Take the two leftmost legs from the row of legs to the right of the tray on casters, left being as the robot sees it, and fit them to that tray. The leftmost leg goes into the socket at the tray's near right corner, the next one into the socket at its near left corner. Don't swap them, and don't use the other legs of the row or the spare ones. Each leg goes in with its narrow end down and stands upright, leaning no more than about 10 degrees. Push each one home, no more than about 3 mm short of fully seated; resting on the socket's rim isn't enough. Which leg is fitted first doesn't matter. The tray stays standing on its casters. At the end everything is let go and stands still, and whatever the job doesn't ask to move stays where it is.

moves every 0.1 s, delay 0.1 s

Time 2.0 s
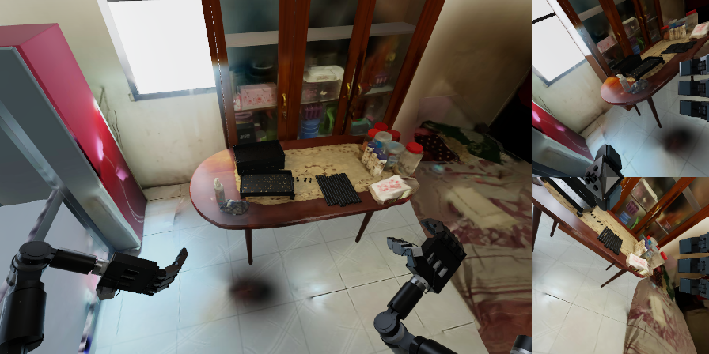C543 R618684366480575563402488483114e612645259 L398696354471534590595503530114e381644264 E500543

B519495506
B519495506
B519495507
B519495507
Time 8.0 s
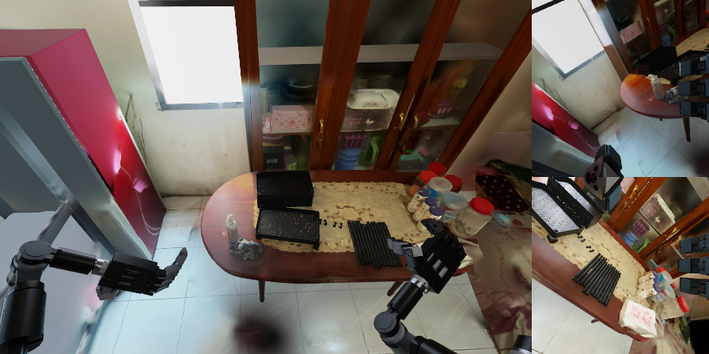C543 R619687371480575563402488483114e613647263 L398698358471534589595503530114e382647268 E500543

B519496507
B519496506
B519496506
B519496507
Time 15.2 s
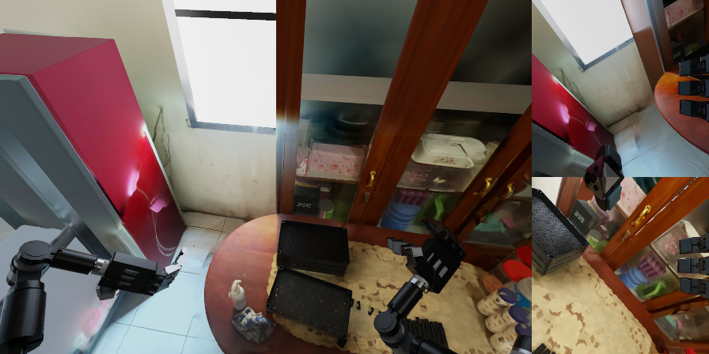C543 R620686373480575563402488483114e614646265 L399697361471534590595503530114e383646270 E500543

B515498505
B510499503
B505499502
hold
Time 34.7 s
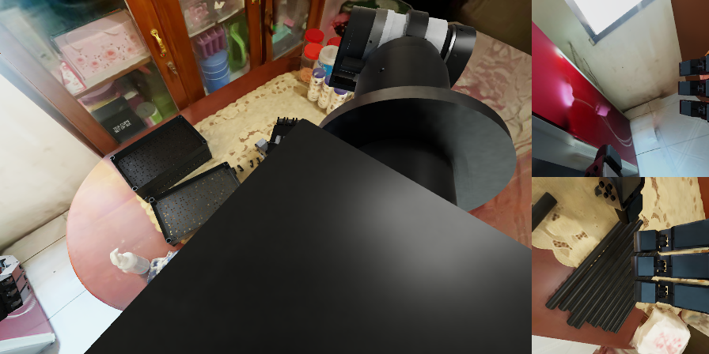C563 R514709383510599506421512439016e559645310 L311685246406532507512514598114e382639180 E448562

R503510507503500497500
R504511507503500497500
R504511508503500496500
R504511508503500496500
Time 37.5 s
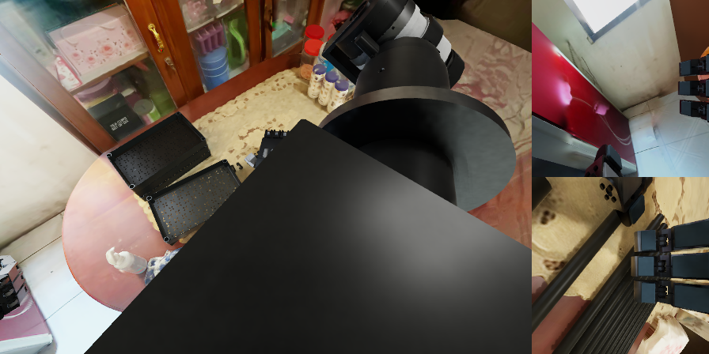C562 R510715388522596516423527442027e520633320 L313676251406533507512514598114e384631186 E448562

R499485499499500501505 L500497500
R499488499 L500498500
R497495499499499501500
R495500498498498502500 L500504500
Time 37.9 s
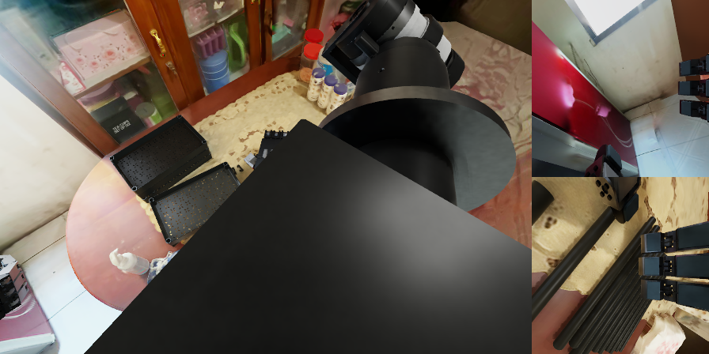C563 R507723383520597515423525441032e520641315 L311684246405532506511514598114e382638181 E448562

R495500497498499502500 L500504500
R496500497498499502500 L500504500
R497500498498499503500e528508495 L500503500
R499500498
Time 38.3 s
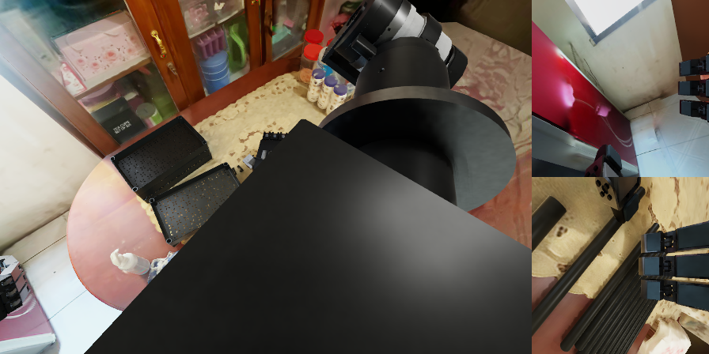C563 R505724381517598513424521439032e526643313 L310686246405532506511514598114e382639180 E448562

R498500498499499502500
R497500498
R498501499499499501500
R498500499
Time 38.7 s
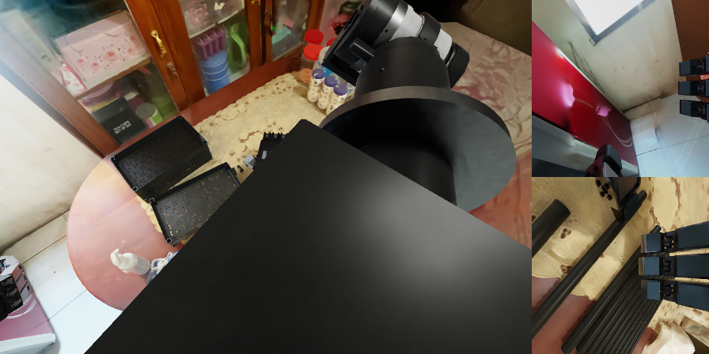C563 R504724380515598511424518438032e530644312 L310686246405532506511514598114e382639180 E448562

R498500498499499501500
R498500498
R498500499499500501500
R498500499499500502500
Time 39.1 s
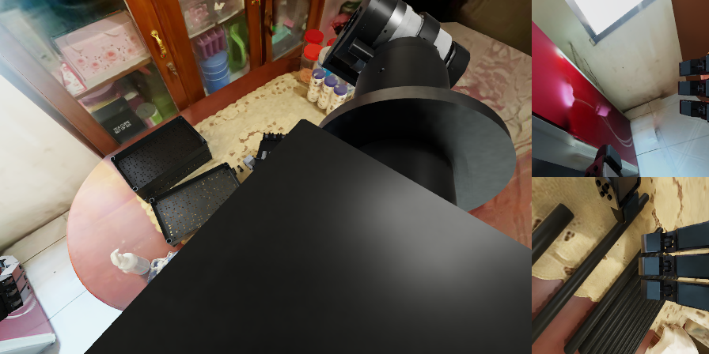C563 R503724380513599510424517437032e531644312 L310686246405532506511514598114e382639180 E448562

R498500499
R498500499499499501500
R498500499e507500498
R499500499499499501500
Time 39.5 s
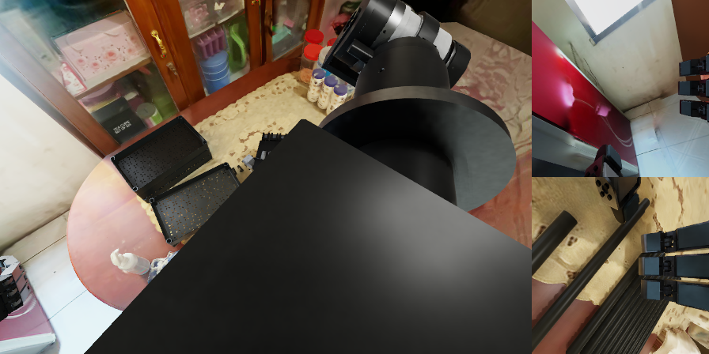C563 R502725379511599509424514436032e533645312 L310686246405532506511514598114e382639180 E448562

R498499499
hold
hold
hold
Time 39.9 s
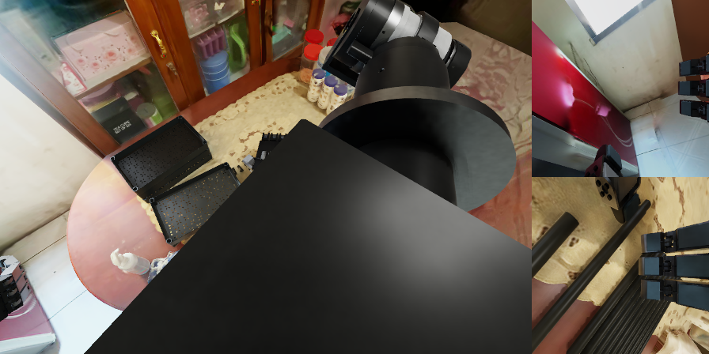C563 R502725379511599508424513436032e532645312 L310686246405532506511514598114e382639180 E448562

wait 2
R499504500
R499508501500501500500
R499508502
R498508502
R498508501
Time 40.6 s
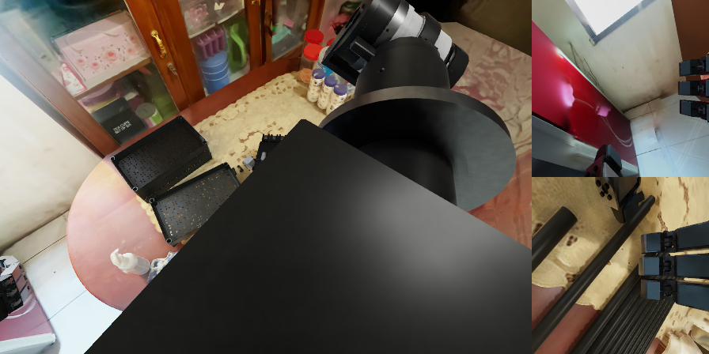C563 R502729380511599509424514436032e525643313 L310686246405532506511514598114e382639180 E448562

R497508501499501500500
R499508501
R500505501e496504501
R500505500501500500491e498503501
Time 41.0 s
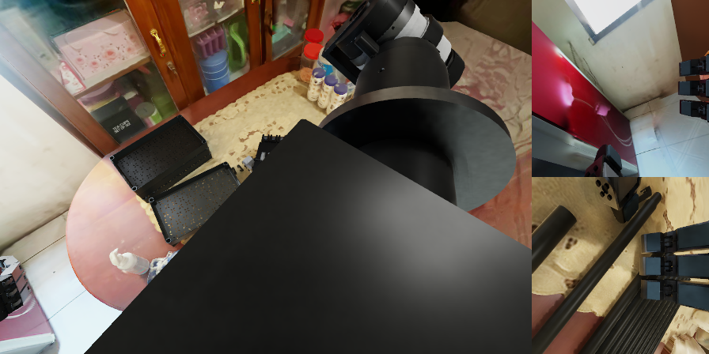C563 R501729381510599508424513437032e518641314 L311686246406532506511514598114e382639180 E448562

R500504500501500500491
R501504500500500500496
R501503501500500500493 L500498500
R501502501500500500496 L500498500
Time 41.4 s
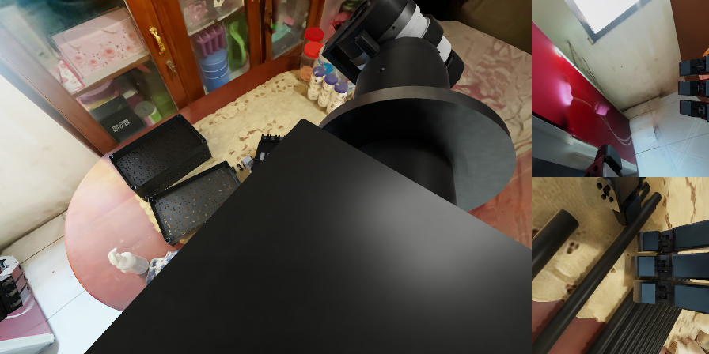C562 R501724389509599509424513436016e519636323 L313680253406533506511514598114e385634188 E448562

R502502500500501499495
R502502500
R501502500
R501497500
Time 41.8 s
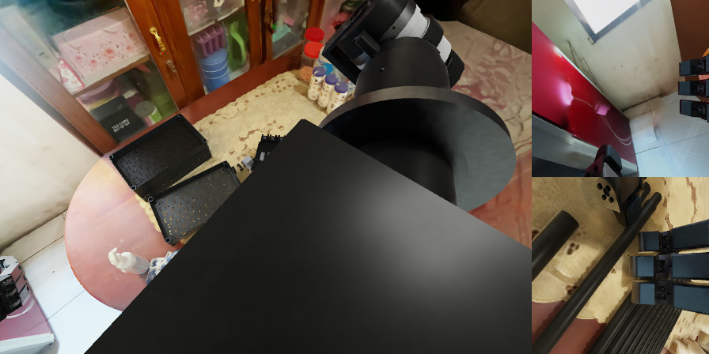C562 R501724389509599509424513436011e519635324 L313680253406533506511514598114e385633188 E448562

R501492500
R501489500
R500485500
R500484500
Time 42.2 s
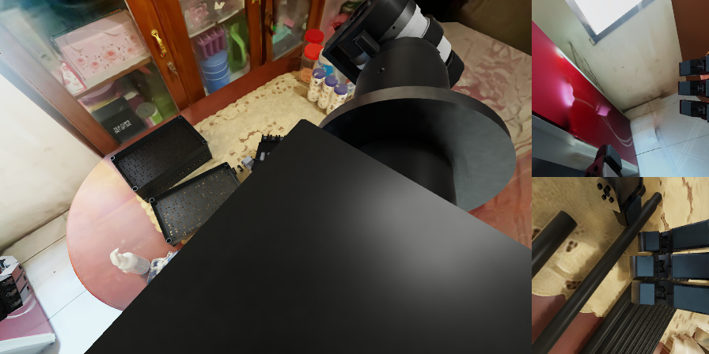C563 R501727380510599508424513437011e517639315 L310685246405532506511514598114e383637180 E448562

R500484500
R500488500 L501503499
R500490500 L500504499
R500493500 L500506500
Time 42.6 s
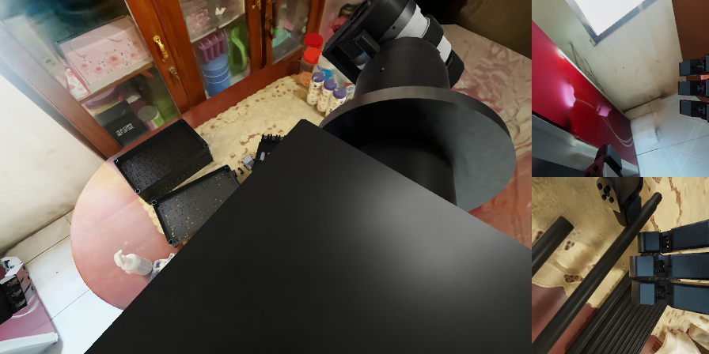C562 R503722384511599508424513436011e523635318 L314683248405532505510514599114e387633183 E448562

R500489500e559519493 L500504500
R501486500e569524492 L501505500
R504482499e557515494 L500506500
R504484499 L500502500
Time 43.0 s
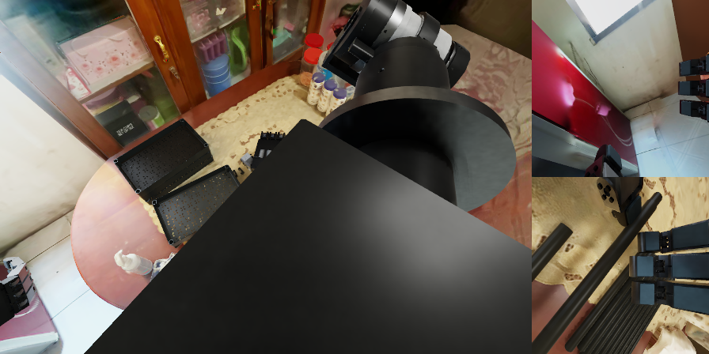C562 R504717384511599508424514437011e536639316 L314685248405532506511514598114e387633183 E448562

R501489500
R501489499
R502488498
R502487498
